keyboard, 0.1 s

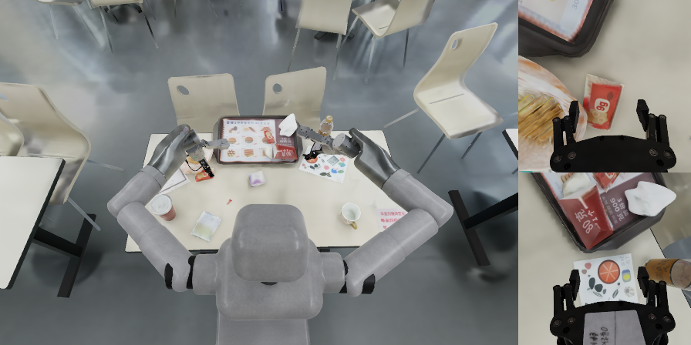R 223 1020 654, -33 81 49, 45 -32 83, 69. L -222 1133 615, 15 98 8, 47 0 -88, 69. Camera 1198, 1 89 46, 100 -1 0

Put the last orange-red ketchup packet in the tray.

L> f9 w2 e2
